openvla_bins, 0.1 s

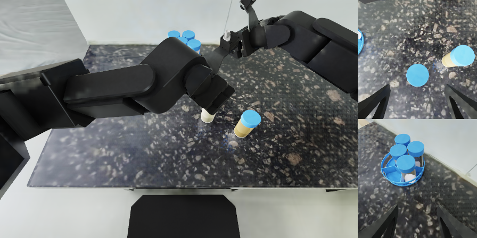R 161 -237 507, -54 -17 82, 74 -57 37, 56. L 76 -67 395, 44 9 89, 64 66 -39, 79. Base. Camera 458, 0 -50 -87

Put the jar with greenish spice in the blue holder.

144 132 118 128 131 129 146 129 133 133 127 126 131 205 128 128 128
